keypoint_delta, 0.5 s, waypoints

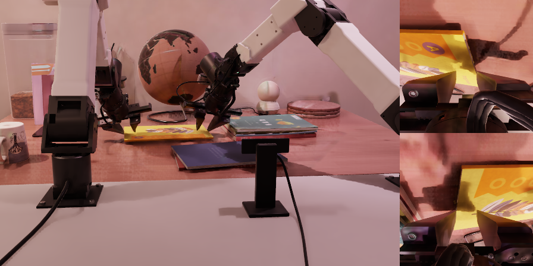R 11 277 1204, -34 80 50, -93 -20 -30, 31. L -197 275 1169, 16 71 68, -98 20 3, 30. Camera 296, 0 24 97, 100 0 0

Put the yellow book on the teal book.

R485424497461486503475479497 L513431507541482514529477501
